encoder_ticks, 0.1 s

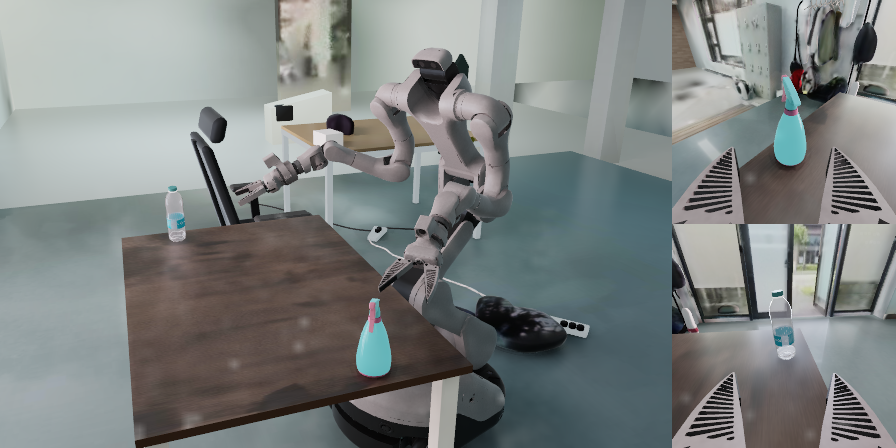R joints -80 1 45 -137 17 -47 11, 425 -580 150, 83 -37 -42, -42 -91 0, 119. L joints 77 -6 -12 -144 -6 50 13, 510 393 152, 84 34 -42, 37 -93 0, 119. Base. Camera 1501 1347 838, -59 -73 -34, -78 63 0
1139,2065,2558,490,2237,1513,2174,119,2926,1979,1916,413,1981,2621,2192,119,0,0,2048

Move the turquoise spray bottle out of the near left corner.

1139,2065,2558,490,2236,1513,2173,119,2926,1979,1916,413,1981,2621,2192,119,9,-5,2053
